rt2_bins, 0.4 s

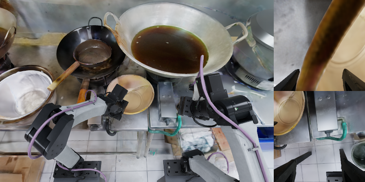R 176 -210 300, 46 15 -87, -12 -96 -23, 56. L 290 58 71, 36 -22 -91, 80 -42 42, 54. Camera -117 4 856, 56 -3 -83, -2 -100 3

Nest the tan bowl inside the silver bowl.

0 128 128 128 128 128 128 96 128 128 128 128 129 128 255
